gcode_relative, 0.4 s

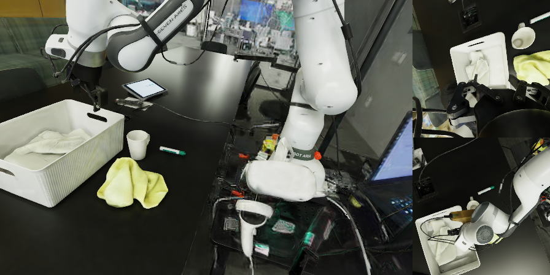R 691 163 264, 34 -17 -92, -92 16 -37, 88. Camera 170 660 575, 18 -83 -53, -95 -29 14

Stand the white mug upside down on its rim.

G91 G1 X-43.4 Y-15.6 Z-25.3 A-9.6 B2.5 C12.7 S87.8
